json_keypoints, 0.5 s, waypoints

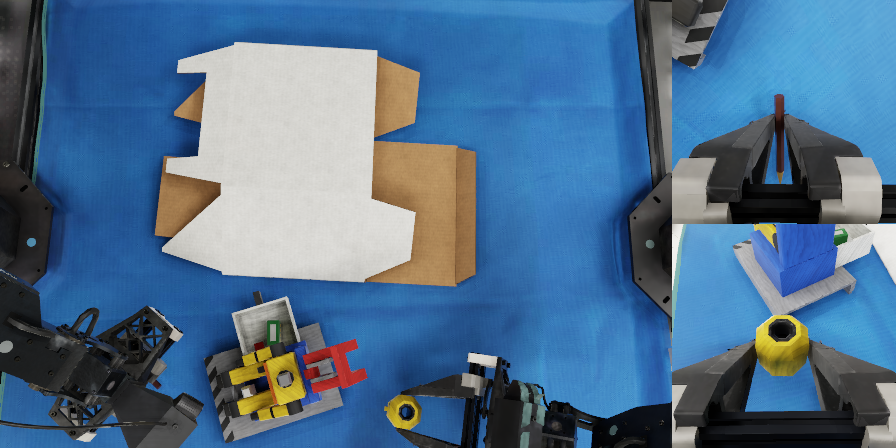R -201 -81 77, 11 89 -44, 99 -16 -6, 35. L -165 237 39, -12 -10 -99, -77 63 3, 5. Camera -129 24 789, 20 -2 -98, 1 -100 2
{"right": {"points": [-215.0, -187.8, 130.5, -228.5, -76.8, 79.0, -174.0, -85.5, 75.6]}, "left": {"points": [-150.7, 249.8, 157.9, -174.6, 245.3, 39.7, -155.2, 229.4, 39.1]}}

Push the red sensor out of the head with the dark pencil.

{"right": {"points": [-208.5, -218.3, 85.2, -197.6, -108.2, 37.7, -177.9, -111.8, 38.2]}, "left": {"points": [-159.6, 246.7, 152.2, -169.1, 250.0, 32.2, -153.9, 237.0, 32.3]}}
